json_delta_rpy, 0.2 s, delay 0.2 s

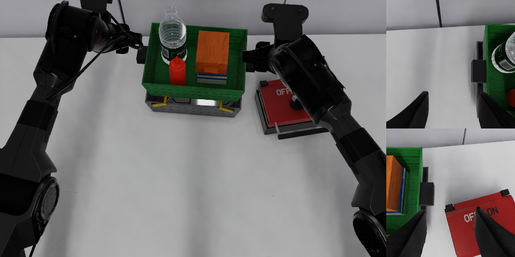R 497 -143 241, 62 -5 -78, -8 -100 0, 43. L 534 187 244, 53 -4 -85, -7 -100 -1, 43. Camera 17 24 924, 43 0 -90, 0 -100 0

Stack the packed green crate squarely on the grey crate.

{"right": {"position": {"x": -0.7, "y": -0.3, "z": -0.7}, "rotation": {"roll": -0.2, "pitch": 0.3, "yaw": 0.0}, "grip": 0.44}, "left": {"position": {"x": 0.4, "y": -0.1, "z": 0.0}, "grip": 0.44}}
